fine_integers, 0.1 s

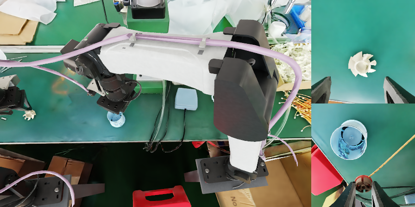R 209 15 113, -1 -1 -100, 84 -53 -1, 17. L 264 378 50, 0 -1 -100, 13 -99 0, 57. Camera -9 -54 580, 42 -6 -90, -11 -99 2
20940,1512,11273,27505,15144,-251,1676,26361,37848,5042,31302,2000,-53,5689

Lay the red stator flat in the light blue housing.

20805,3295,9152,27159,15599,-224,1342,26371,37852,5053,31306,2002,-25,5618
